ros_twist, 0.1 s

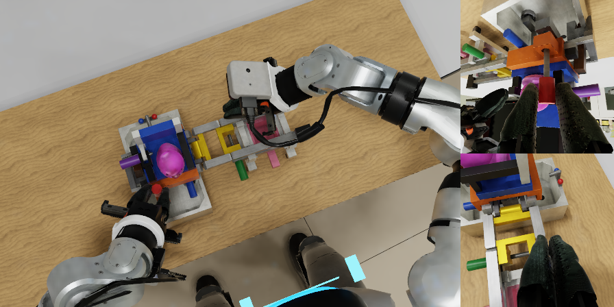R 345 -30 147, 19 73 -65, 96 -27 -2, 0. L 265 114 172, 58 -40 -71, 55 83 -1, 14. Camera 85 78 951, 24 -10 -97, -38 -92 0

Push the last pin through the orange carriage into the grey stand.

right_twist: {linear: {x: 0.000, y: 0.000, z: 0.000}, angular: {x: 0.00, y: 0.00, z: 0.00}}
right_gripper: {position: 0.000}
left_twist: {linear: {x: 0.000, y: 0.001, z: -0.003}, angular: {x: 0.00, y: 0.00, z: 0.00}}
left_gripper: {position: 0.000}
